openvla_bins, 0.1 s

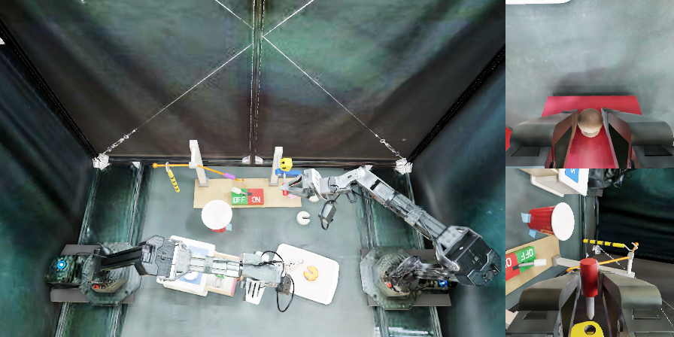R 95 61 1038, -91 19 36, -41 -41 -82, 15. L -36 356 1151, -41 32 85, -22 87 -43, 22. Camera 1242, 2 -45 -89

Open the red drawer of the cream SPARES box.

128 128 128 128 128 128 0 130 128 128 128 128 128 38
